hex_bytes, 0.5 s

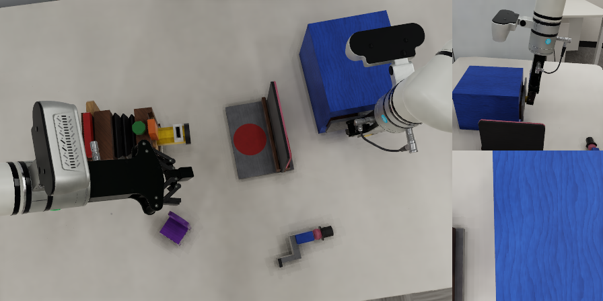R 225 857 263, -2 99 13, 98 0 19, 16. L -55 709 158, 82 53 19, 23 -1 -97, 0. Camera 921, 0 97 26, 100 0 0

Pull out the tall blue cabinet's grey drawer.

54D8097A5800800800FFF800800800800800800FFF
